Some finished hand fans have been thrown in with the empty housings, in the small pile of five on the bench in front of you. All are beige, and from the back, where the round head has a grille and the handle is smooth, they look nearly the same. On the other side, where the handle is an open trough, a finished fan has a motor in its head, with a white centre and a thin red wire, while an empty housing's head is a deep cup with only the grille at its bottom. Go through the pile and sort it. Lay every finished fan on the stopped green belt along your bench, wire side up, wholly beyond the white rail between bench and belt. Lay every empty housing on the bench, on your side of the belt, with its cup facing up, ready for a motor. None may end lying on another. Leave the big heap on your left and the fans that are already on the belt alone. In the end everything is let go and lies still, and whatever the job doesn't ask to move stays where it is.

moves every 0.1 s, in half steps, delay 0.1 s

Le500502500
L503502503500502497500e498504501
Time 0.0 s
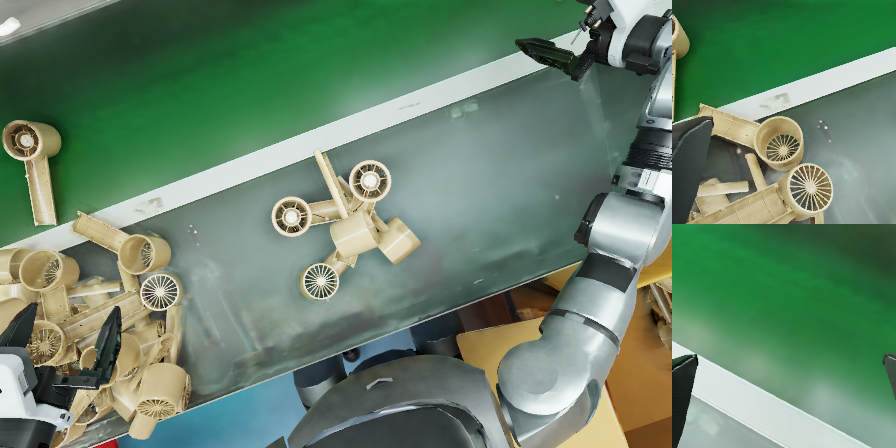C590 R559637315438561550566506575082e571611249 L428617228503561580600499497082e445597154

L507506505502504493500e497508503
L512508508504506492500e494514505
L517510512506510488500e492518506
L520514515504512486500e490520510
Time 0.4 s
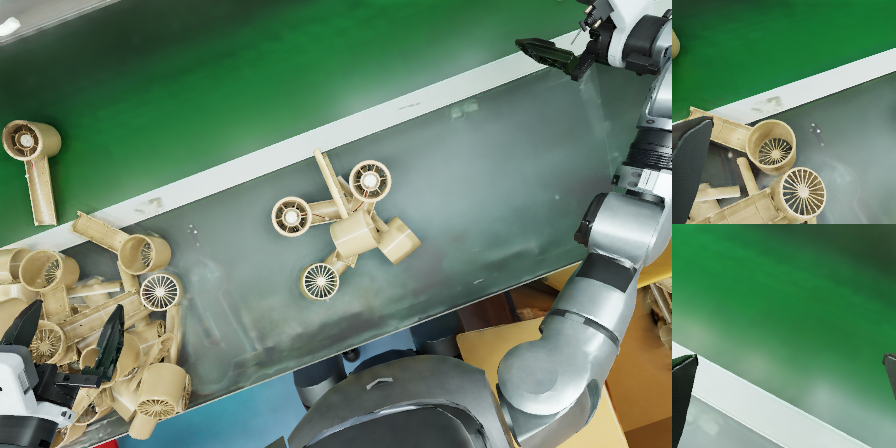C590 R559637315438561550566506575082e571611249 L429617229507559581600495495082e444599155

L525518518505514483500e487522513
L531518522505518483500e485526517
L535518523505520481500e484526521
L539518525503524482500e483526524
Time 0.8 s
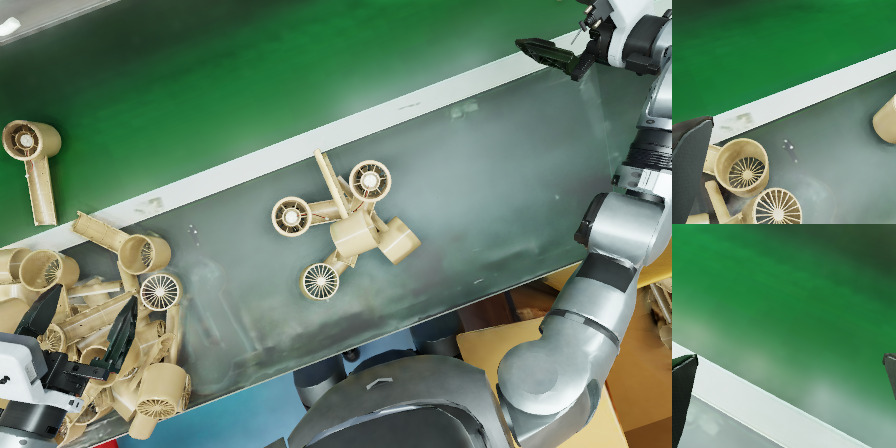C590 R559637315438561550566506575082e571611249 L433619232519553583598487486082e442603157

L544518526503526482500e482524528
L550516529503528482500e483522532
L554516528502530483500e482520535
L556514527500532484500e482516538
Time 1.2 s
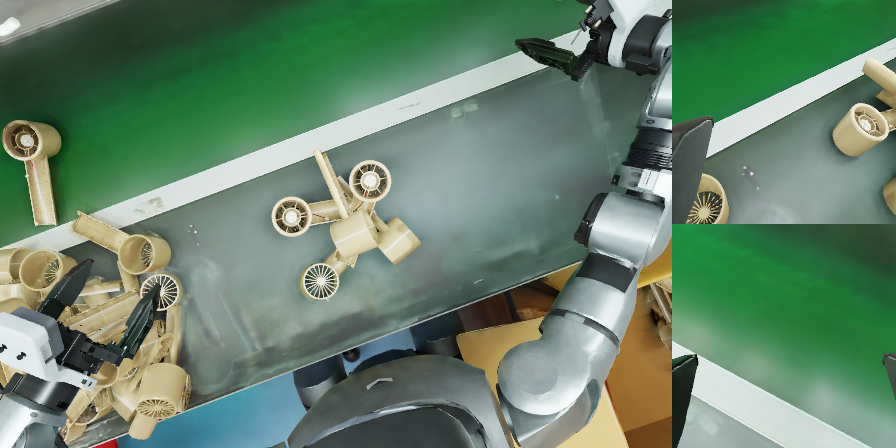C590 R559637315438561550566506575082e571611249 L440620238537545581593477471082e439608162

L557512526497534487500e483512542
L557510523497536490500e484508544
L558510520496536493500e484504544
L554512515495534494500e487500541
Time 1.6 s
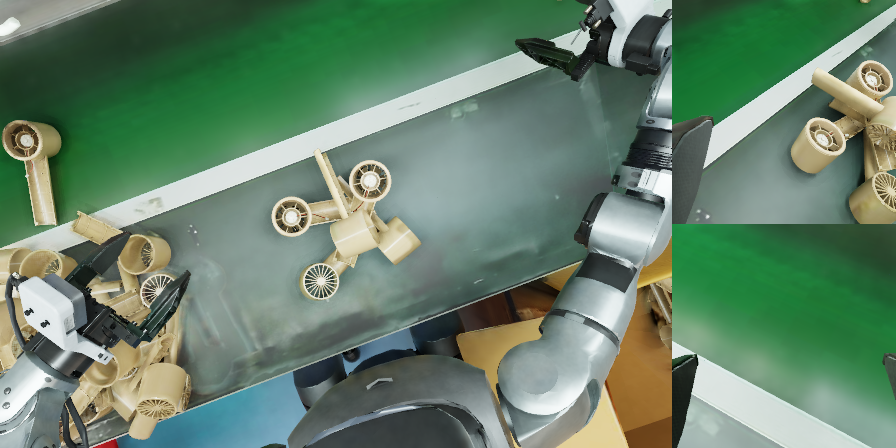C590 R559637315438561550566506575082e571611249 L450619243556539573583471452082e436611169

L553510514493534498500e487494541
L549506509493532501500e489490540
L545506507493532504500e490486539
L539506504493528504500e492484535
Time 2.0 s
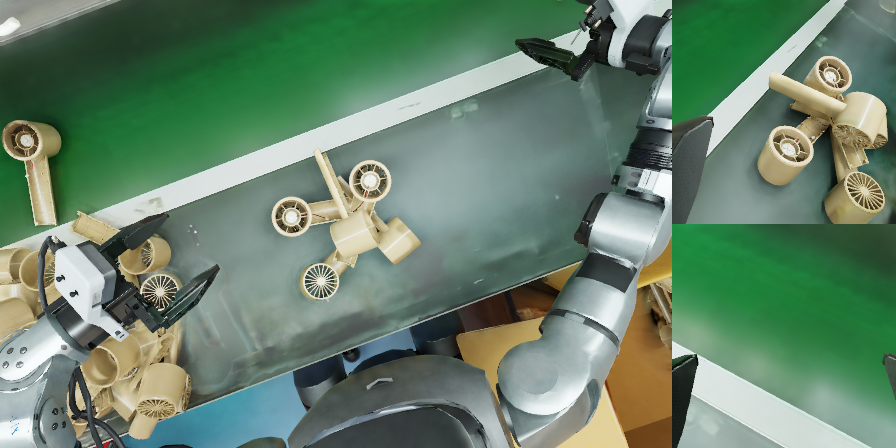C590 R559637315438561550566506575082e571611249 L459619246570538561571470437082e434611177

L534506501492526506500e494480531
L529506497492524506500e496480527
L523502497492522509500e497478525
L519502498492518509500e498478523
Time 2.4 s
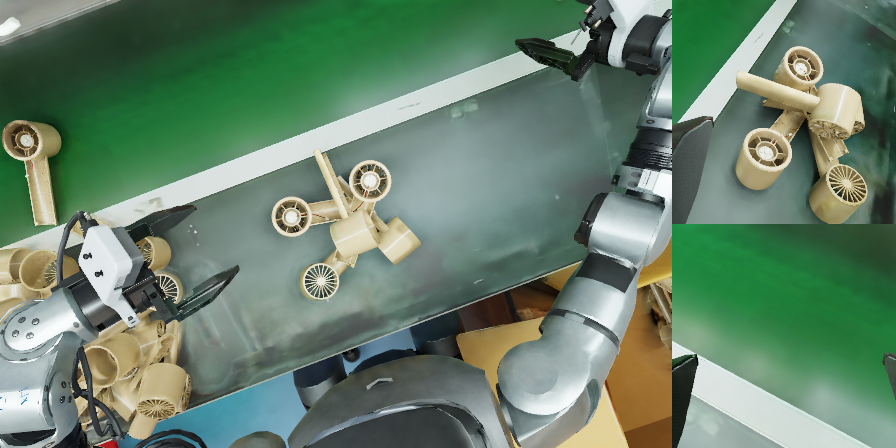C590 R559637315438561550566506575082e571611249 L465618247578541548561470427082e433608182

L513502497492516509500e500478518
L509504495491512508500e500480513
L506504495494510508500e500482510
L503502495495508507500e499484506
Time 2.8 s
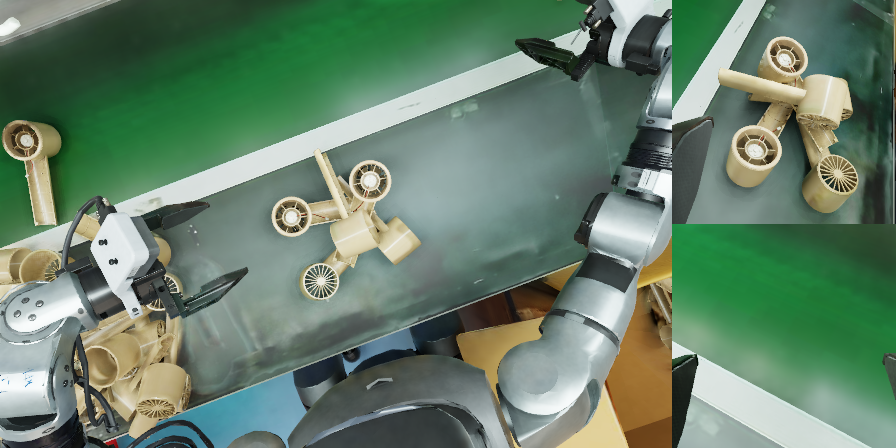C590 R559637315438561550566506575082e571611249 L468618247580546539555470422082e432605186

L502500496498506507500e501486504
L500496497499504506500e500490503
L500496497e501492502
L500496497e500494500
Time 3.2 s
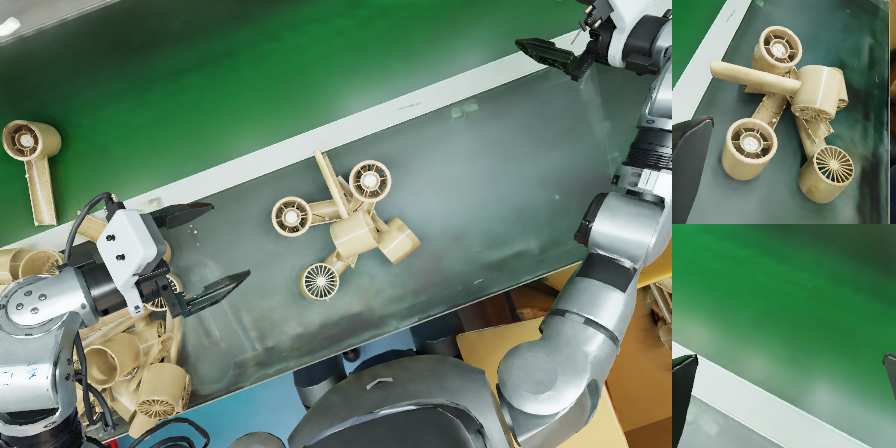C590 R559637315438561550566506575082e571611249 L468618246580548535553470421082e432603187

L499496498
L499496498
L499494498
L499494498
L499494498
L499494498
L499494498
L499494498
L499494498
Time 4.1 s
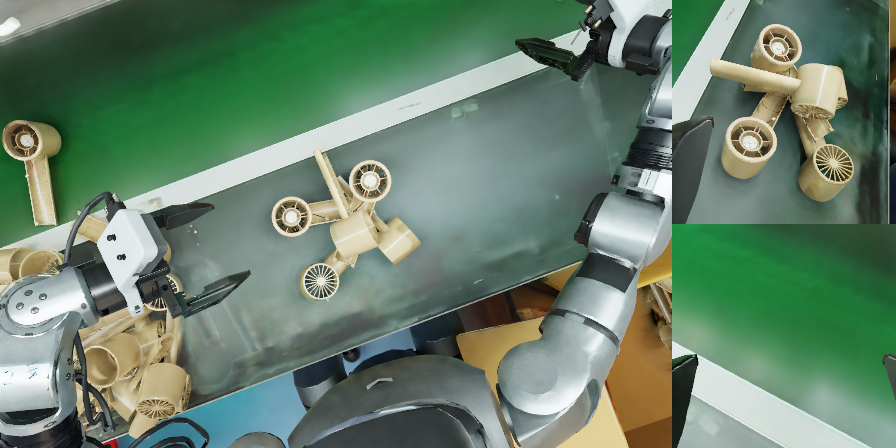C590 R559637315438561550566506575082e571611249 L468619246580549535553469421082e432603187

L500494500
L500496500
hold
hold
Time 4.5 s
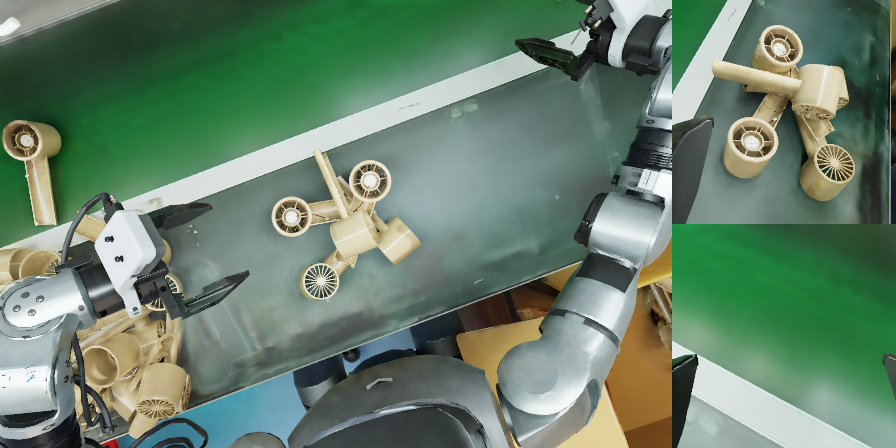C590 R559637315438561550566506575082e571611249 L468618246580549535553470421082e432603187

hold
R494500492502496499500
R489502483503492497500
R470498463506482495500
R454494447511472494500
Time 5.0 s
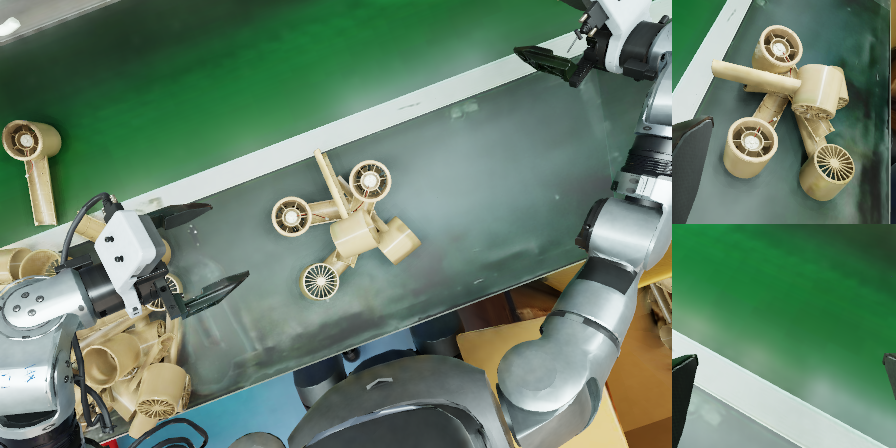C590 R559639313439563548564505577082e573613247 L468618246580549535553470421082e432603187

R444490437515466493500
R440486436518464493500
R451484447515472496500e531504462
R454486447515472496500e531496465
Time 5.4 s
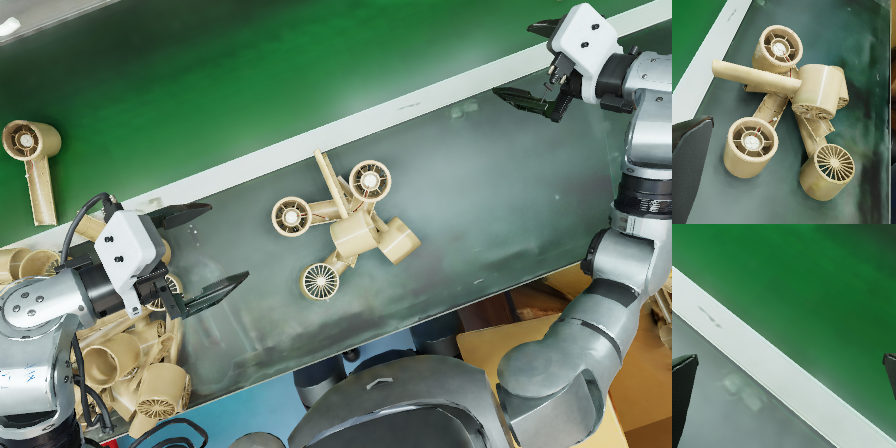C590 R551640302434564539549497587082e578619239 L468618246580549535553470421082e432603187

R452490441513470494500
R451494447512470496500
R456488446515472493500
R456492443515472493500
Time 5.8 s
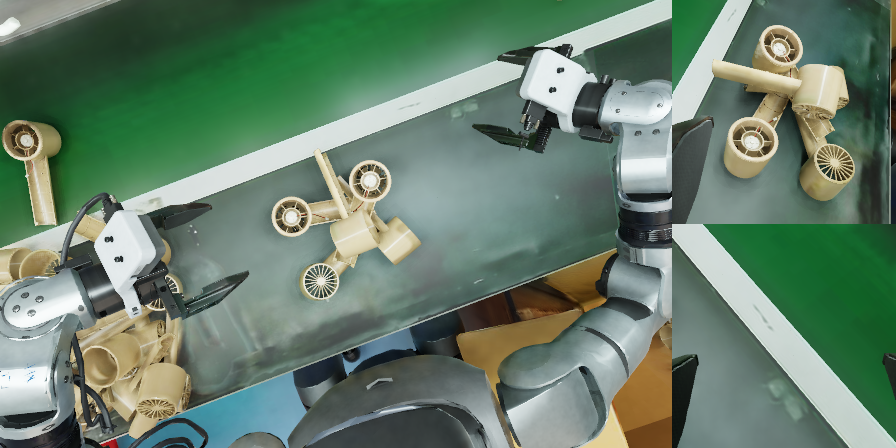C590 R543640292431566531532490594082e582619234 L468618246580549535553470421082e432603187

R463494448512474493500
R461494449512474493500e513492481
R459496443512472493500e513488481
R461498446512474493500
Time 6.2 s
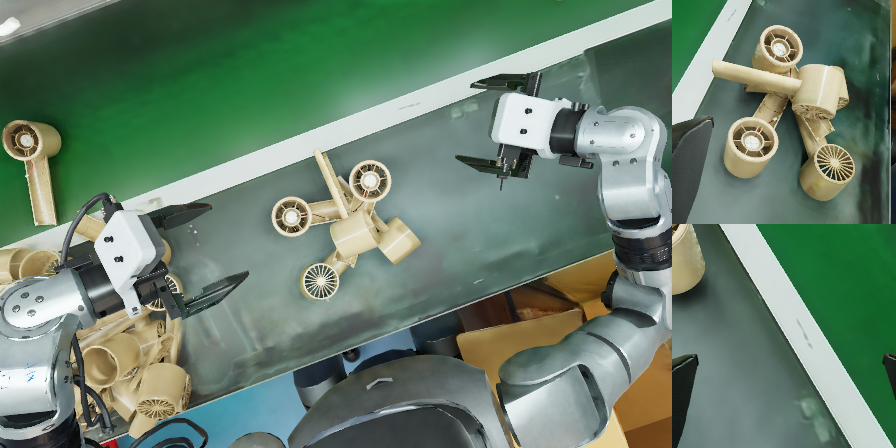C590 R536640282430568523515482597082e584620230 L468618246580549535553470421082e432603187

R459498443511474494500
R459500440511472491500
R464502447508476491500
R464504447510474490500
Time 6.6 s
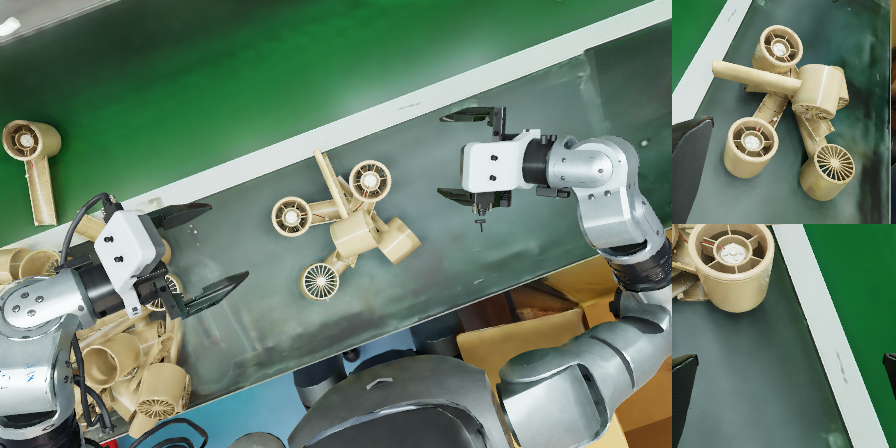C590 R528640271430570515496476597082e586618228 L468618246580549535553470421082e432603187

R462506441510474490500
R465504448511476491500
R467506450511476491500
R469506453508478491500
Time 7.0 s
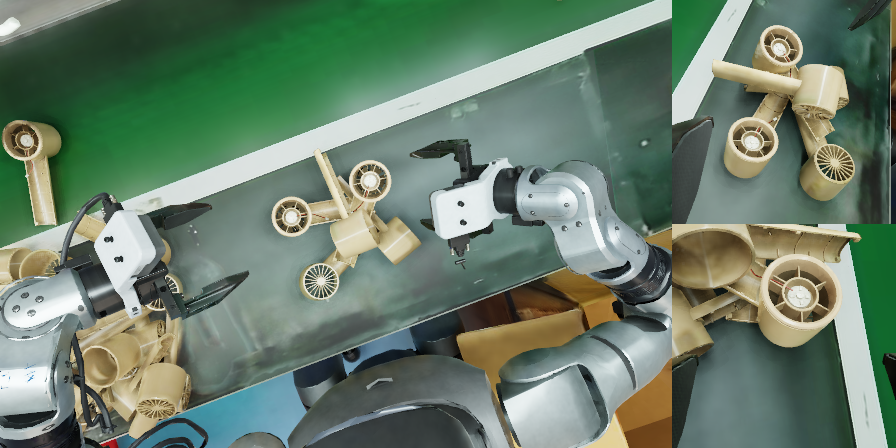C590 R521641261432573507479471593082e586617229 L468618246580549535553470421082e432603187

R471506454508480491500
R479506468505488493500
R484508474502490496500
R488506479502492496500e497482513
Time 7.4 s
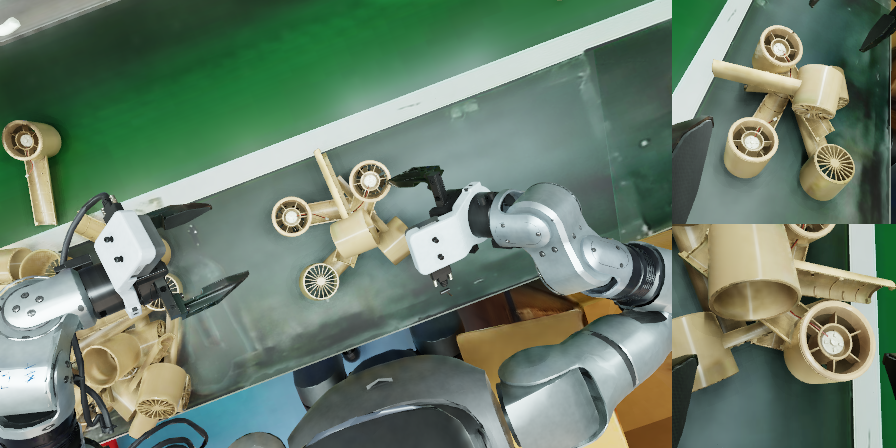C590 R516641254435576503466467588082e585615232 L468618246580549535553470421082e432603187

R489506480502492496500e499478514
R492504484502494496500
R490504488499496498500
R492502491499498498500
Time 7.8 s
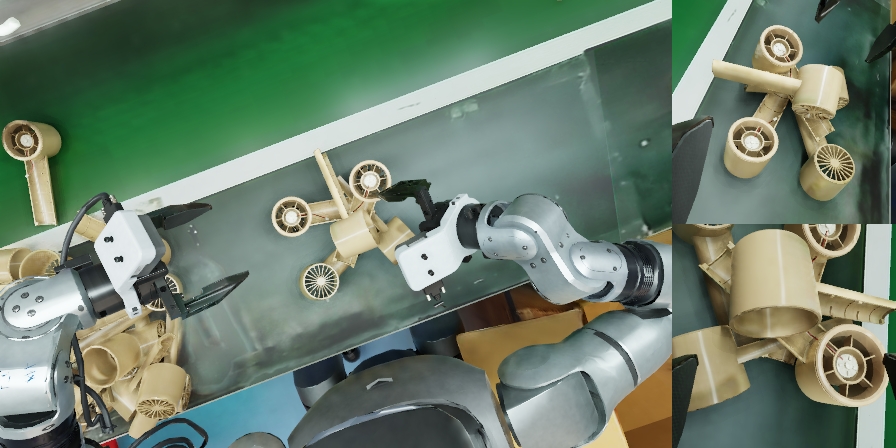C590 R514641250437577501460466585082e584612235 L468618246580549535553470421082e432603187

R493504488500496497500
R492504484502494499500
R489502480500492500500
R490502482498494501500
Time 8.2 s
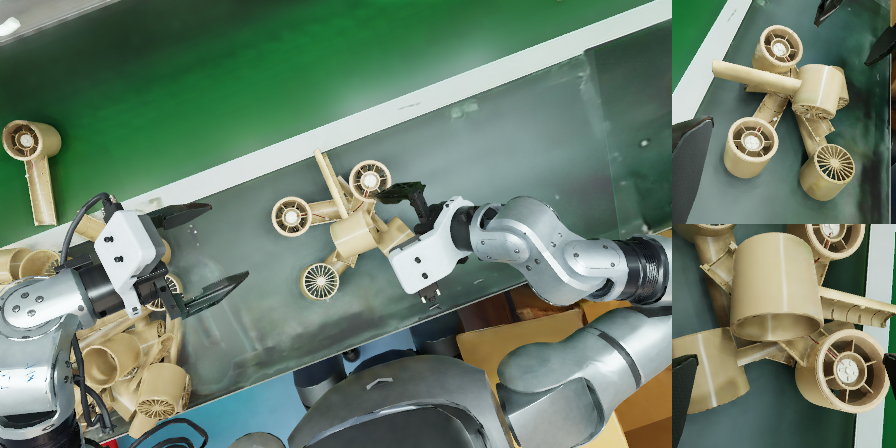C590 R513642249439579501458466584082e584607236 L468618246580549535553470421082e432603187

R494500487e500486503
R498502491
R498500494
R497498497
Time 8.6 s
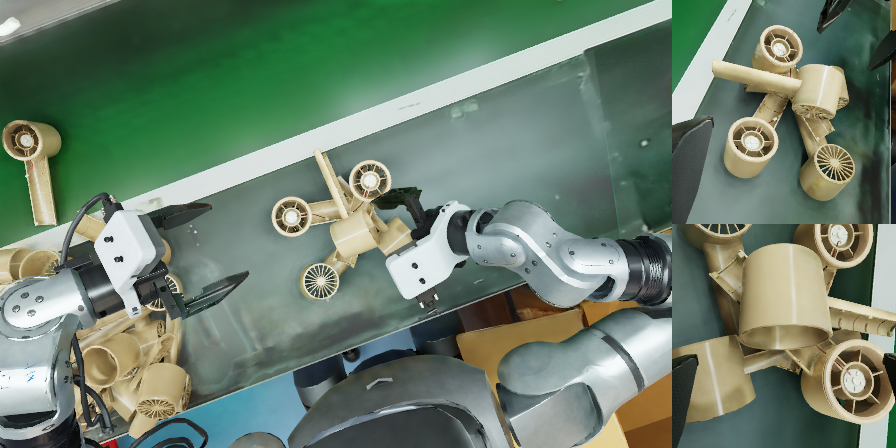C590 R512642248439579499456467584082e584604237 L468618246580549535553470421082e432603187

R497498497
hold
hold
R499502498498498504500
R497504500498496507500
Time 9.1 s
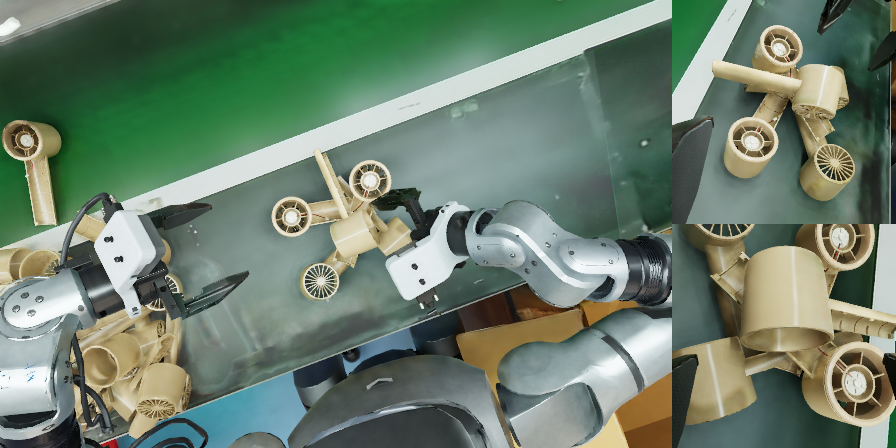C590 R512642248438579498456467584082e584604237 L468618246580549535553470421082e432603187

R493510504494494515500
R491514515493494523500
R485528517489492527500
R481534518492490528500
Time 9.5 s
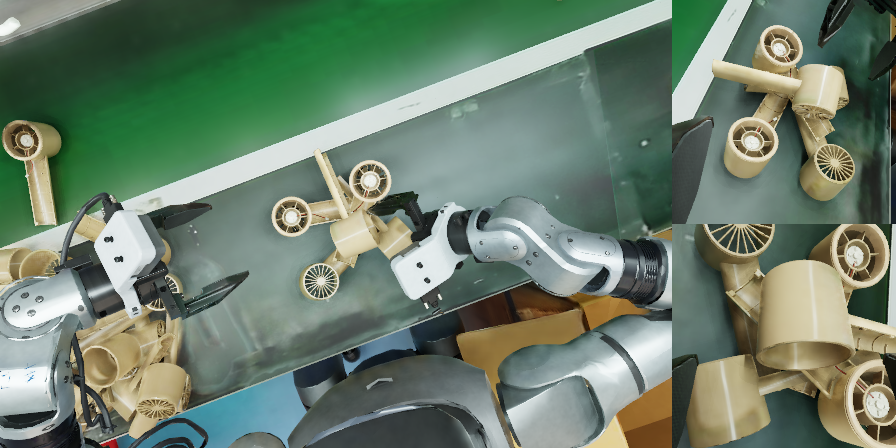C590 R511645246432572490455469584082e585607234 L468618246580549535553470421082e432603187

R476544515495492517500
R476552509499496506500
R481546508
R487538506
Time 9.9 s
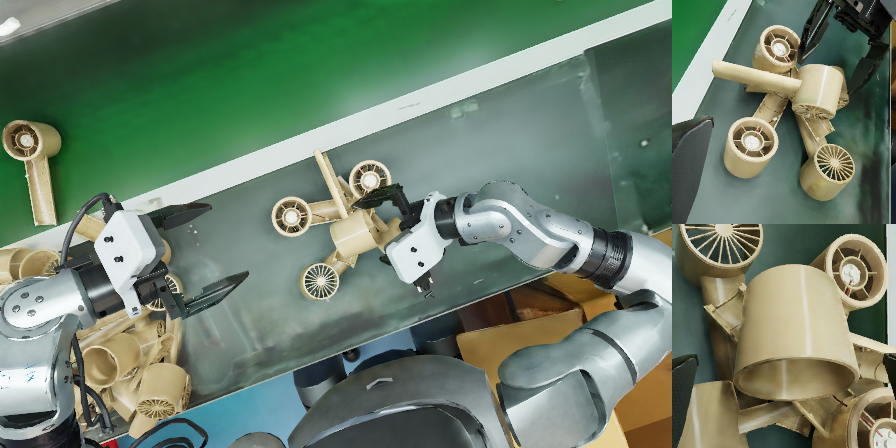C590 R506652247425564485454467583082e583616234 L468618246580549535553470421082e432603187

R495522507500504497493
R499510506499504498493
R501504507500504500460
R501502507500502500461
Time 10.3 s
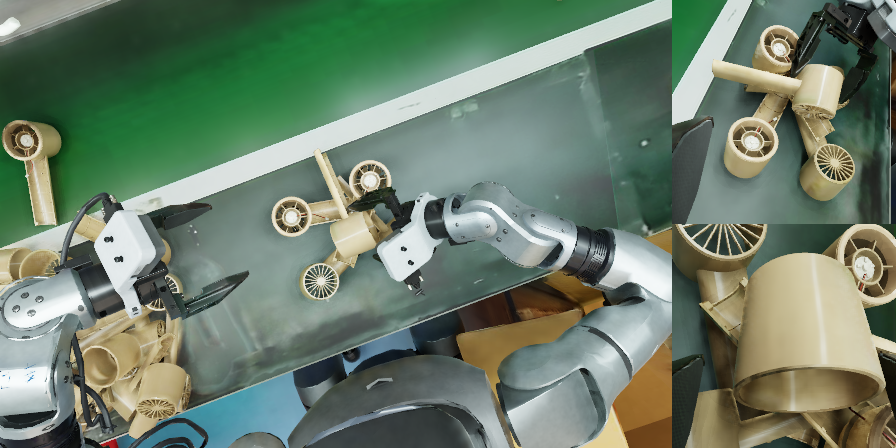C590 R505655247426565485454468583070e582619234 L468618246580549535553470421082e432603187

R499502506500502500474
R501502504500502500481
R501494504500502500481
R501486504500502500481
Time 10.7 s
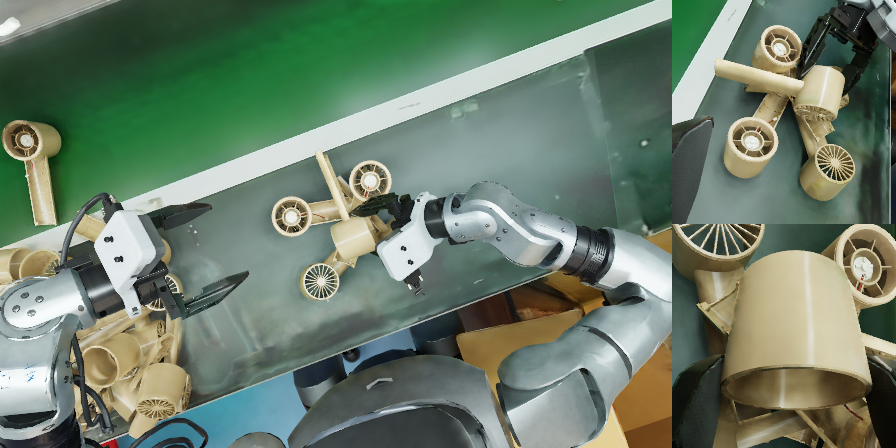C590 R505655248425565485454467583057e582619235 L468618246580549535553470421082e432603187

R502466506
R499448506
R499442506
R498442504
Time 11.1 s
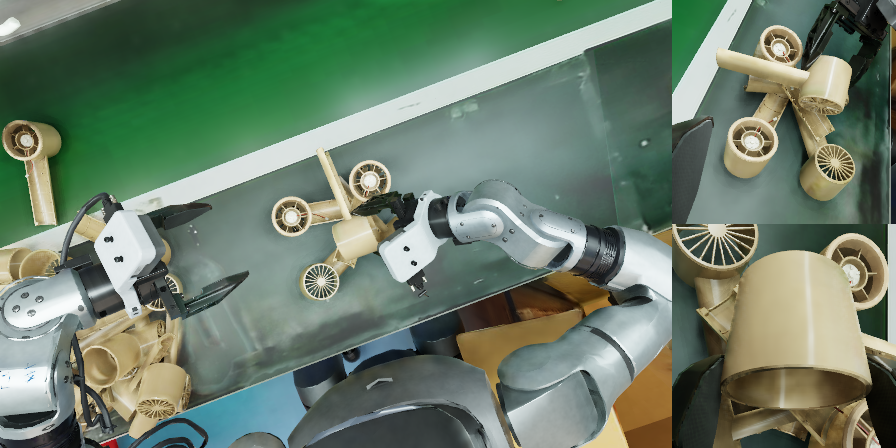C590 R505650248426566485454467583057e582616235 L468618246580549535553470421082e432603187

R499456506
R499468506
R499482506e501484504
R499490506e503486503
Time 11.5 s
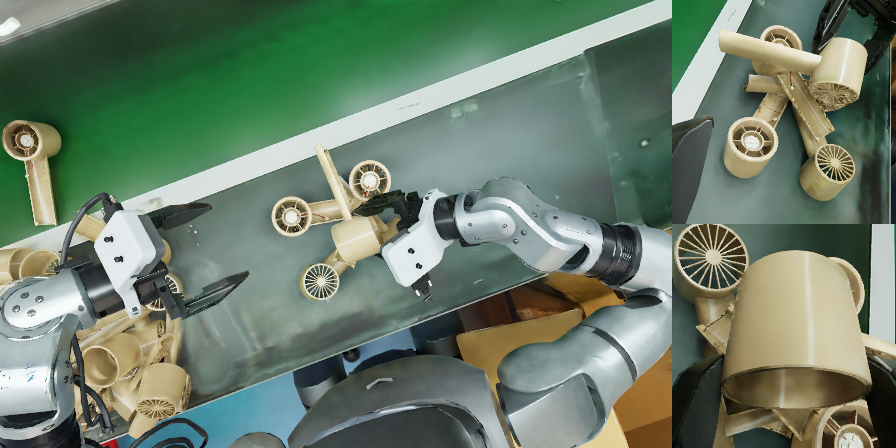C590 R505643248426565485454468583057e582613237 L468618246580549535553470421082e432603187

R499496506
R498498504
R499498506
R499498506
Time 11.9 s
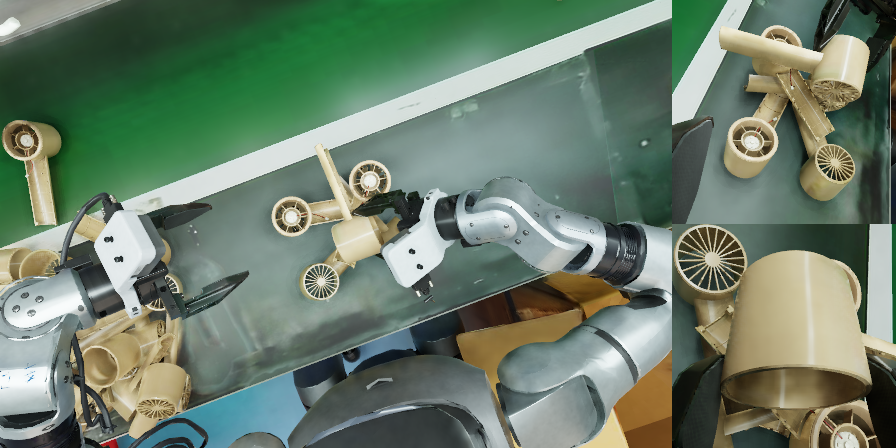C590 R505643248426565485454467583057e583612237 L468618246580549535553470421082e432603187

R499498506
R499498506
R499498506
R501498507
R501498507
R499498508
R499498508
R501498507
R501498507
R501498507
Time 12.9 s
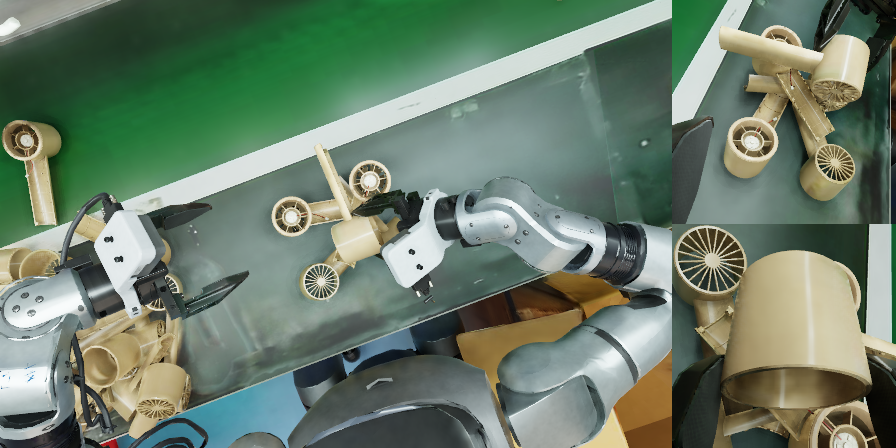C590 R505642248426565485454467583057e583611237 L468618246580549535553470421082e432603187

R499498506
R501498507
R501498507
R501498507
R501498507
R501498507
R501498507
R501498507
R499498506
R499498506
R499498506
R505498509503500497490 L507504502501504502500
R510498510506498495490 L514510507503508503500
R524496517514492489490 L533522515508516506500
R533492522520486486490 L545534520513522510500
R544492529526484481490 L556542527519528513500
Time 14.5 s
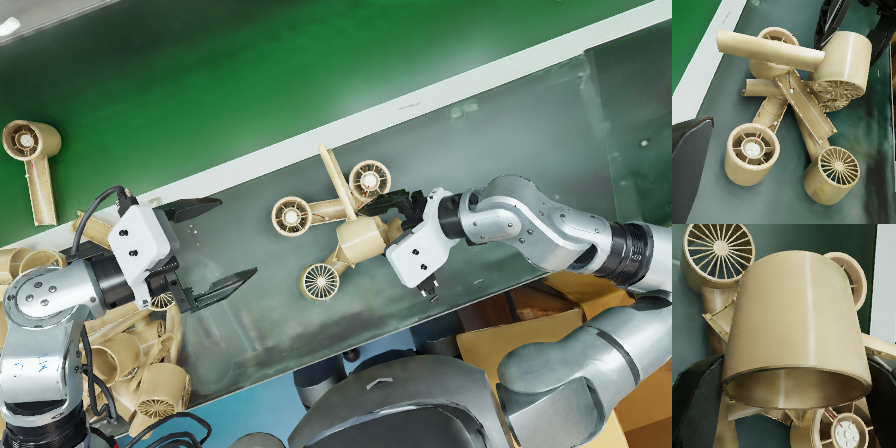C590 R508642248430569484450467580057e583609237 L471620248581549532549474417082e432605190

R548492528528482480490 L561546530520530515500
R535492523521486485490 L545536523516522513500
R535492523521484485490 L545538523514522514500
R540492527523484484490 L550540526517526515500
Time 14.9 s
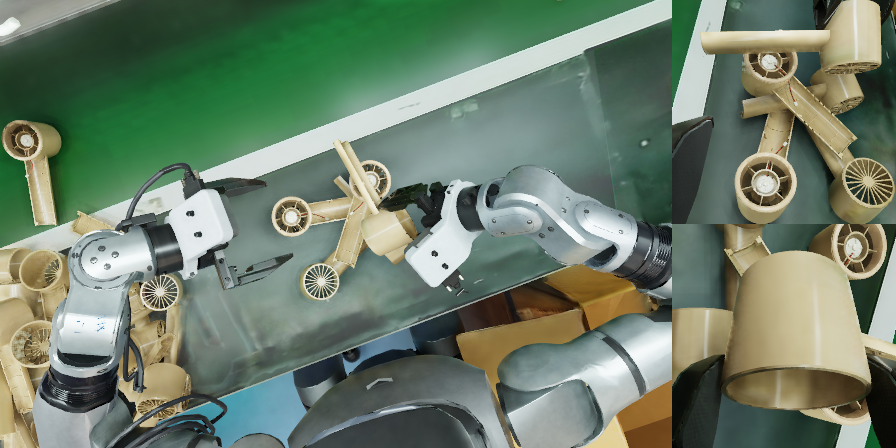C590 R515642251439578487438464569057e585603235 L481626252582552524536486408082e434610199

R536492525521488485490 L545534523514524511500
R536492525523486487490 L543538524516522513500
R540492527526482484490 L548540528517526515500
R537494526521486485490 L546532522514524511500
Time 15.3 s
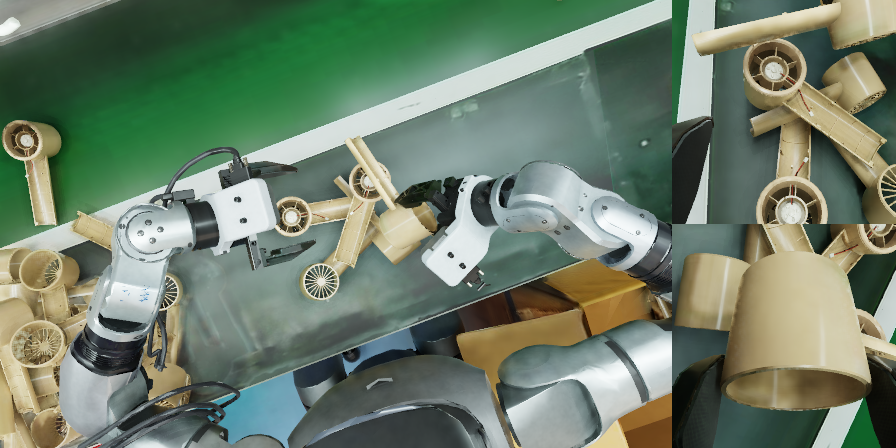C590 R522641253449585490428463559057e586599233 L489632256581556517523497403082e437614206

R537492529526484484490 L543536524516522513500
R542494530526484481490 L549540525519526513500
R534496526521488485490 L542530520515522509500
R535494531524486485490 L532528517513518510500
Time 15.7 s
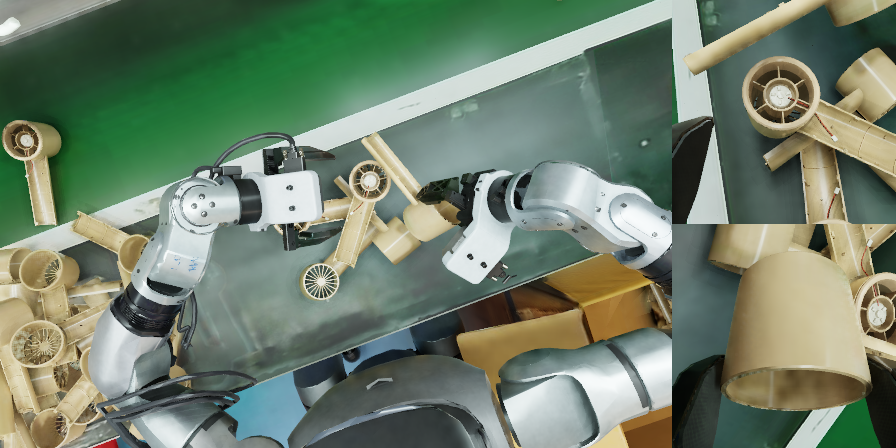C590 R529642256459591496418465546057e587595231 L498638260580559511508507401082e442617214

R545500533529482482490 L532524517512518511500
R558506536532480476490 L535520515512518508500
R557506538537478475490 L523516512508512506500
R560510539535478474490 L511508504505508503500
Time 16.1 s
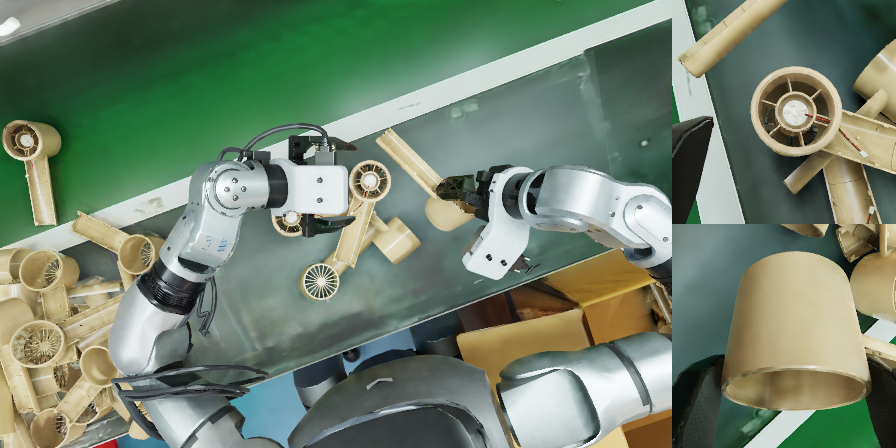C590 R536643260469595505410469532057e588597229 L503642263577563508499513401082e446619218

R562512538535478474490 L508502501503506500500
R562518538534478472490e509510482 L506498501
R563520536534478472490e508512481 L506496501
R563522536534478472490 L506496498
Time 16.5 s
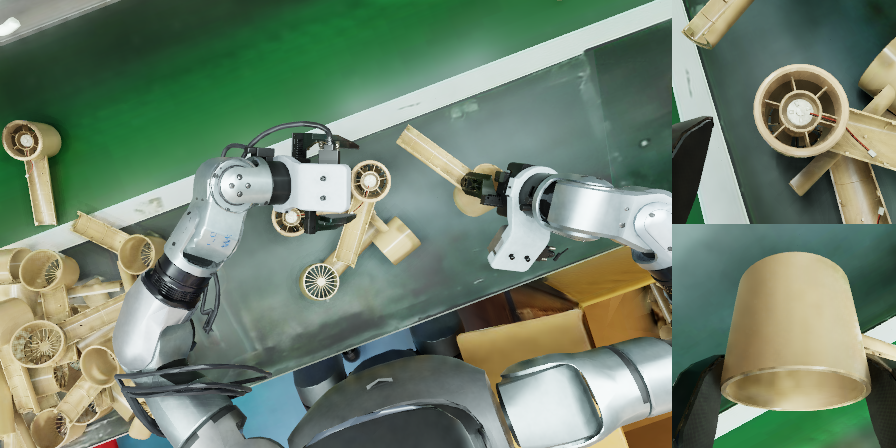C590 R546646264482597519403480513057e590602226 L503643264577563507498514401082e447619219

R560522536533478473490 L507496496
R562526535531478472490 L507496496
R565528535531478472490 L506496498
R564534531530482473490 L506496498
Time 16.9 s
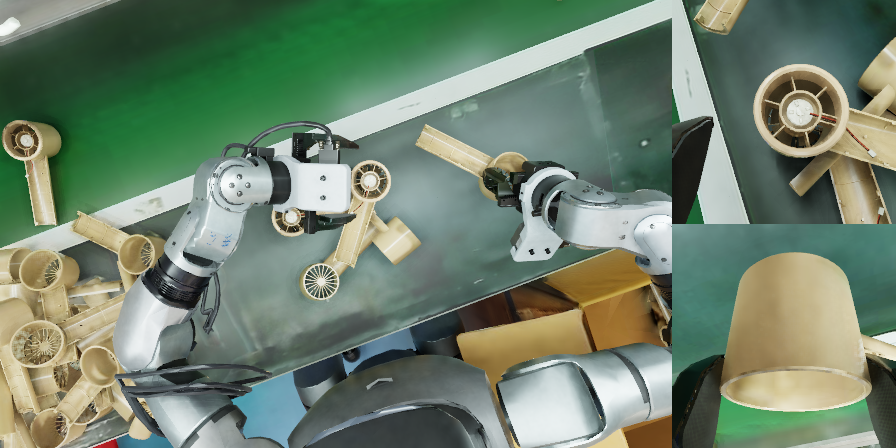C590 R555651269492593535400493496057e591606222 L503643264577563507497514401082e447619219

R562538529528484472490 L506496498
R545544520519490479490 L506496498
R529550513510494487490 L506496498
R514544504502498493490 L506496498
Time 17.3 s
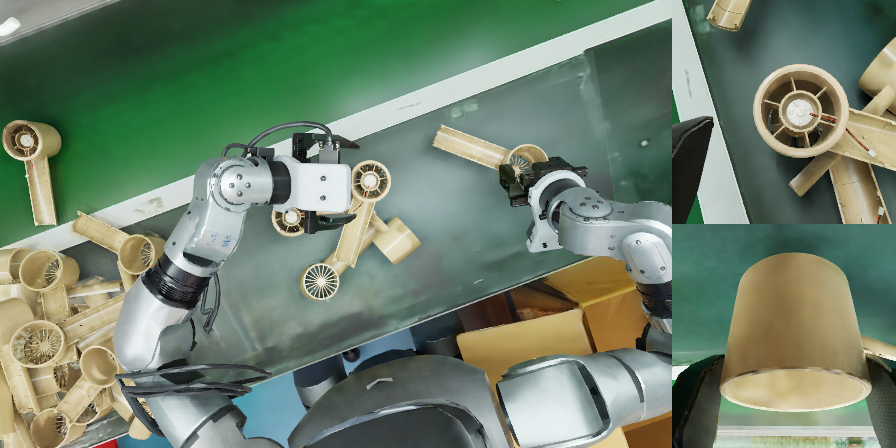C590 R563658273498588547401505487057e590615218 L503643264577563507497514401082e447619219

R511536501 L506496498
R508520501 L506496498
R507510502 L504498499
R507504502502504499524
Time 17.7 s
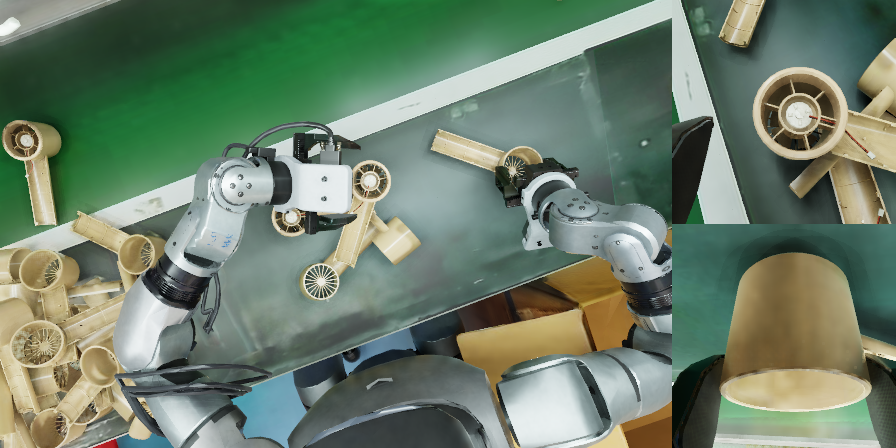C590 R563663273500588547401508485057e589618217 L503643264577563507497514401082e447619219

R506502501502504499524
R506502501500502500519
R506502501
R506496498
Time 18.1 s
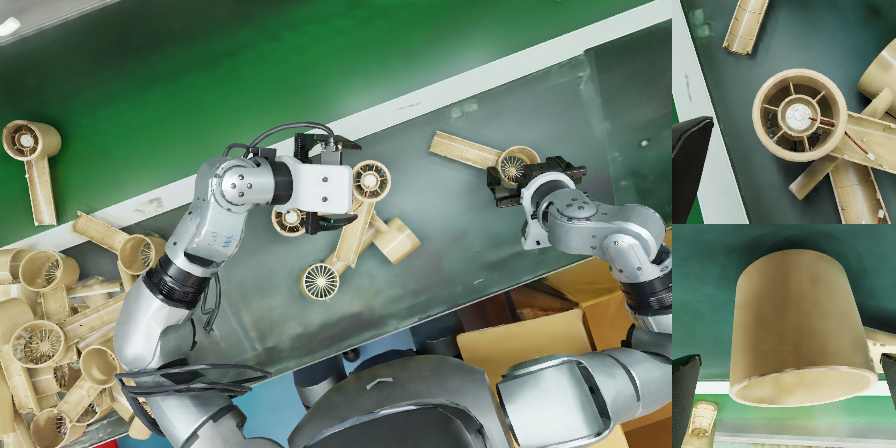C590 R563664273499588548401507485079e589618217 L504643264577563506496515401082e447619219

R507486496
R505468491
R503460487
R500458487
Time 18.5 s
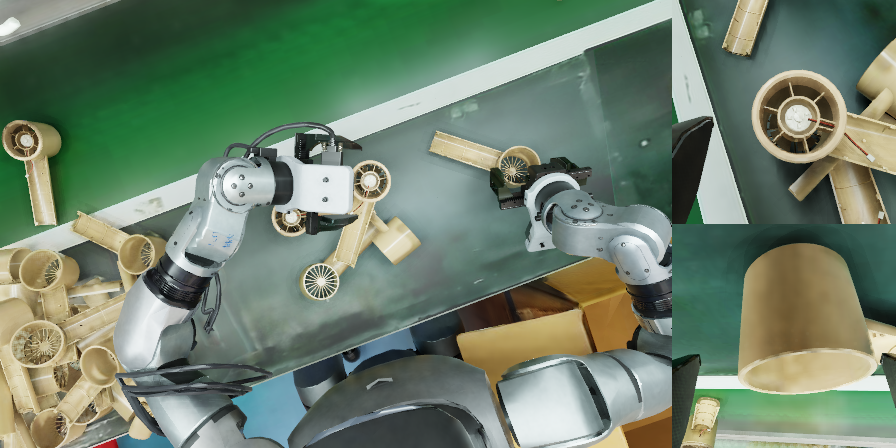C590 R564661272500588548401508485080e590616216 L504643264577563506496515401082e447619219

R500464490
R501470492
R501476494
R502478496
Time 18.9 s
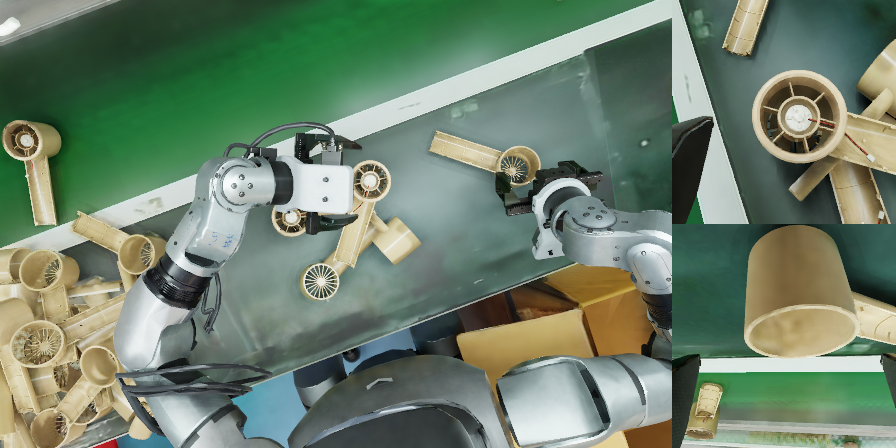C590 R563655270500588548401508485080e591613216 L504643264577563506496515401082e447619219

R502482496
R505488496
R505488496
R505486496
